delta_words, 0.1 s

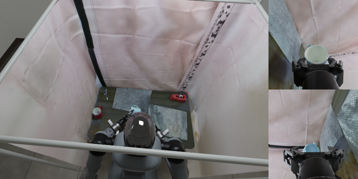R 131 1292 532, -50 8 86, 13 99 -1, 102. L 7 1287 570, 68 5 73, 16 -98 -8, 80. Camera 1431, 1 85 53, 100 -2 0

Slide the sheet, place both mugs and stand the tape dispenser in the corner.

R left 7 up 5 near 2 tipleft 4 L right 13 up 1 away 3 tipnear 1 ccw 1 tipright 3 close 41
